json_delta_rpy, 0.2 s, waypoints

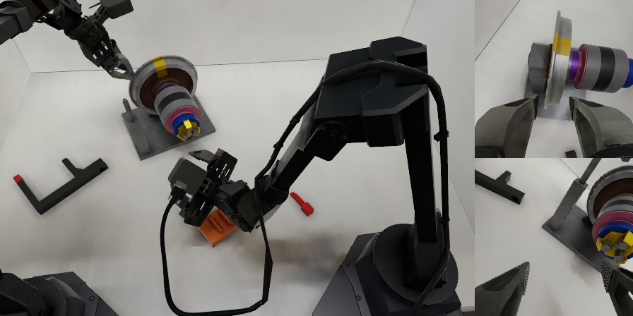R 266 55 119, 75 55 -37, 66 -62 41, 67. L 506 159 193, 12 -42 -90, -90 -42 8, 37. Camera -119 -3 715, 56 -8 -83, -15 -99 -1

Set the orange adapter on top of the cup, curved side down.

{"right": {"position": {"x": -48.0, "y": 17.3, "z": -30.0}, "rotation": {"roll": -9.6, "pitch": 12.5, "yaw": 12.0}, "grip": 1.00}, "left": {"position": {"x": -13.9, "y": 42.5, "z": -20.0}, "rotation": {"roll": 3.7, "pitch": 7.1, "yaw": 18.0}, "grip": 0.54}}
